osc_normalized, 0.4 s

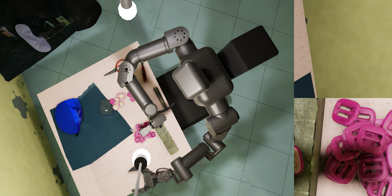R 278 81 58, 0 0 -100, 21 -98 1, 37. L 591 328 201, 93 -27 -24, -28 -96 0, 108. Camera 340 80 1512, -6 -11 -99, -90 44 0

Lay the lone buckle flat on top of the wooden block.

[0.000, 0.003, 0.004, 0.000, 0.000, 0.000, -0.07, 0.000, 0.000, 0.000, 0.000, 0.000, 0.000, -1.00]
